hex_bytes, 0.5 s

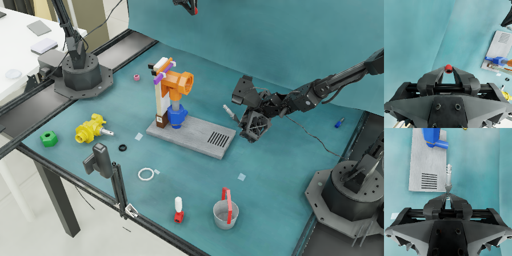R 146 735 803, -48 74 47, 41 -29 87, 6. L 3 522 1113, 36 93 5, -20 12 -97, 22. Camera 796, 0 69 73, 100 0 0

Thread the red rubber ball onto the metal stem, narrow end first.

8498848677C385288AFFF7F17FD76C7EC82F66FFFF
